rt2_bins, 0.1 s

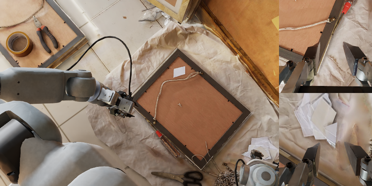R 419 -278 62, 31 -2 -95, -84 -47 -26, 40. L 237 169 96, 26 -53 -81, -92 -38 -5, 37. Camera 137 47 1329, 13 13 -98, 69 -72 0

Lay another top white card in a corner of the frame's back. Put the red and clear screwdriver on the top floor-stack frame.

0 128 128 128 128 128 128 156 127 106 123 128 132 101 163
